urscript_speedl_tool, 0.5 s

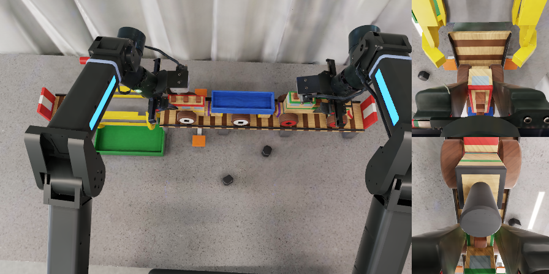R 280 713 336, -25 97 1, -2 1 -100, 31. L -89 716 348, 53 85 -2, 4 0 100, 31. Camera 845, -1 94 33, 100 1 0

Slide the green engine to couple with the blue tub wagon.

speedl(in_tool([0.001, 0.000, 0.000, 0.00, 0.00, 0.00]), a=5) # right
rq_move(255) # right
speedl(in_tool([-0.001, 0.000, 0.001, 0.01, -0.02, 0.01]), a=5) # left
rq_move(255) # left
